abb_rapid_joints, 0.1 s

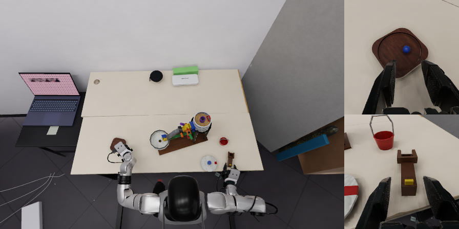R joints 6 -83 72 -15 54 -62 -50, 192 -305 31, 91 -23 -33, -25 -97 -1, 48. L joints -13 49 5 -3 -78 35 54, 318 365 45, 63 51 -59, 63 -78 0, 35. Camera 20 39 1116, 44 0 -90, -2 -100 -1
T_ROB_R: MoveAbsJ [5.7,-83.5,71.8,-14.9,54.5,-62.2,-49.6], vmax, fine, tool0;
T_ROB_R: g_MoveTo 47.7;
T_ROB_L: MoveAbsJ [-12.7,49.0,5.2,-3.4,-78.2,35.1,53.8], vmax, fine, tool0;
T_ROB_L: g_MoveTo 35.4;

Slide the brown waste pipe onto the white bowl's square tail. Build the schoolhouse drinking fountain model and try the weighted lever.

T_ROB_R: MoveAbsJ [1.2,-81.2,71.7,-11.5,61.7,-59.3,-44.3], vmax, fine, tool0;
T_ROB_R: g_MoveTo 45.1;
T_ROB_L: MoveAbsJ [-16.0,49.3,3.0,3.6,-75.1,34.4,48.5], vmax, fine, tool0;
T_ROB_L: g_MoveTo 31.5;
